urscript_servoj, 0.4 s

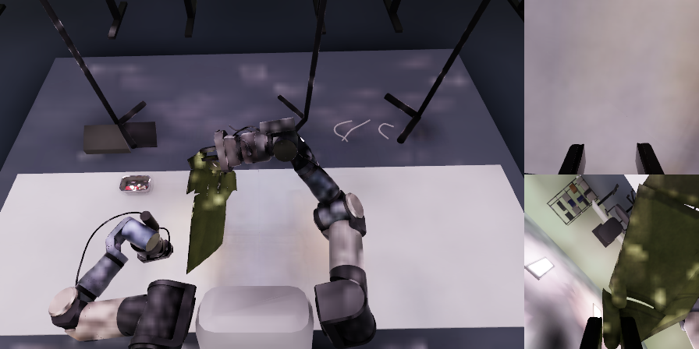R joints -94 -30 23 -78 -103 61 5, 424 154 569, 0 98 -21, -63 -16 -76, 12. L joints -8 71 -1 -117 64 85 48, 254 376 139, 0 0 -100, 21 -98 0, 39. Camera -122 -25 1336, 53 1 -85, -1 -100 -1
servoj([-1.6481, -0.5314, 0.3963, -1.3534, -1.7964, 1.0571, 0.0880]) # right
rq_move(190) # right
servoj([-0.1434, 1.2396, -0.0248, -2.0457, 1.1205, 1.4763, 0.8464]) # left
rq_move(37) # left

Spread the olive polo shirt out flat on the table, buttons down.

rq_move(255) # right
rq_move(36) # left
